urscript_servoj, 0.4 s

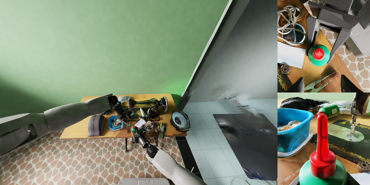R joints 0 -22 50 92 -15 7 -11, 468 99 47, 79 60 -14, 61 -79 0, 42. L joints 65 53 -91 -95 20 -2 67, 486 142 152, -31 -49 -81, -85 53 1, 42. Torso joints -275. Base. Camera 156 61 788, 71 0 -70, 0 -100 0
servoj([-0.0008, -0.3802, 0.8786, 1.6007, -0.2684, 0.1237, -0.1935]) # right
rq_move(135) # right
servoj([1.1298, 0.9331, -1.5857, -1.6514, 0.3411, -0.0266, 1.1721]) # left
rq_move(137) # left
set_torso([-0.275])
set_base([0.000, 0.000, 0.0000])

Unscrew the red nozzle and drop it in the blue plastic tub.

servoj([-0.0019, -0.3773, 0.8816, 1.5961, -0.2662, 0.1234, -0.1921]) # right
rq_move(255) # right
servoj([1.0915, 0.9265, -1.5505, -1.6456, 0.3164, -0.0239, 1.1644]) # left
rq_move(135) # left
set_base([0.000, 0.000, -0.0001])
